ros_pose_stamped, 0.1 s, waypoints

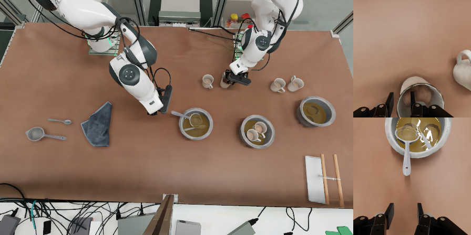R 540 -73 211, -10 18 -98, 97 -21 -13, 42. L 297 353 52, 2 -13 -99, -27 -96 12, 30. Camera 881 24 1037, -32 -1 -95, -3 100 0
right_pose: {position: {x: 0.5398, y: -0.0728, z: 0.2114}, orientation: {x: -0.777, y: -0.621, z: -0.019, w: 0.101}}
right_gripper: {position: 0.0417}
left_pose: {position: {x: 0.2971, y: 0.3533, z: 0.0517}, orientation: {x: 0.989, y: -0.136, z: 0.019, w: 0.062}}
left_gripper: {position: 0.0302}

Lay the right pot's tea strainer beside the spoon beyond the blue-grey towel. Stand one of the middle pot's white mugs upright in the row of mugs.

right_pose: {position: {x: 0.5480, y: -0.0026, z: 0.1914}, orientation: {x: -0.782, y: -0.614, z: -0.015, w: 0.107}}
right_gripper: {position: 0.0420}
left_pose: {position: {x: 0.3054, y: 0.3435, z: 0.0577}, orientation: {x: 0.988, y: -0.142, z: 0.017, w: 0.066}}
left_gripper: {position: 0.0297}
